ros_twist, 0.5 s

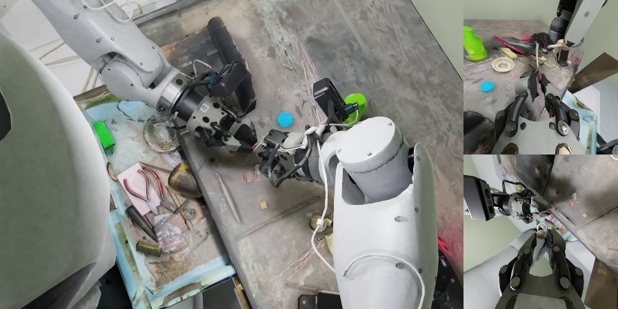R 337 -35 194, -30 55 -78, 28 -73 -62, 20. L 335 5 126, 46 -87 -19, -79 -49 36, 2. Camera 174 -215 941, 15 26 -95, 87 -50 0

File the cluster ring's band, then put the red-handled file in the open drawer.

right_twist: {linear: {x: 0.000, y: 0.000, z: 0.000}, angular: {x: 0.00, y: 0.00, z: 0.00}}
right_gripper: {position: 0.000}
left_twist: {linear: {x: -0.008, y: -0.006, z: -0.001}, angular: {x: 0.00, y: 0.00, z: 0.00}}
left_gripper: {position: 0.000}
